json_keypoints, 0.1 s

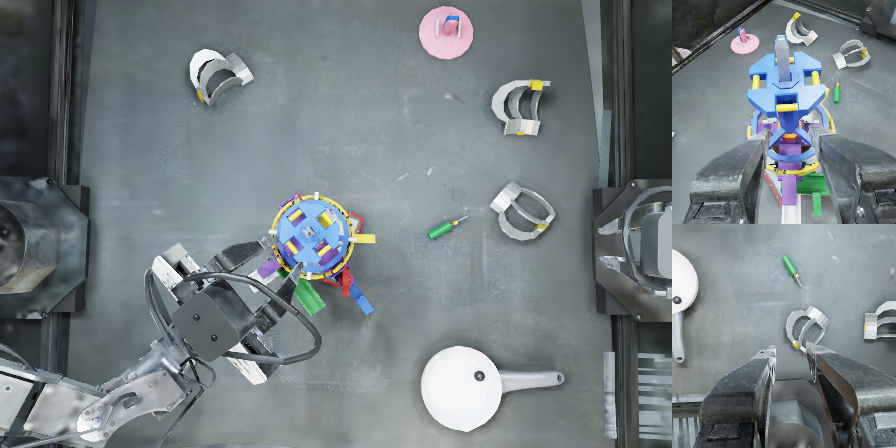R 3 -276 240, 2 42 -91, 100 0 2, 22. L -12 61 225, 59 -65 -48, -75 -65 -5, 28. Camera -4 6 721, 6 0 -100, 0 -100 0
{"right": {"points": [0.9, -327.1, 348.9, -17.6, -276.2, 239.7, 24.2, -276.3, 240.7]}, "left": {"points": [-83.0, 138.1, 283.2, -30.1, 45.0, 223.9, 6.0, 76.3, 226.2]}}

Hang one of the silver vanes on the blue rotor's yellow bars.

{"right": {"points": [0.9, -327.0, 348.9, -17.8, -276.2, 239.8, 24.3, -276.3, 240.7]}, "left": {"points": [-99.9, 157.9, 288.6, -47.2, 69.1, 224.2, -15.2, 92.7, 230.3]}}
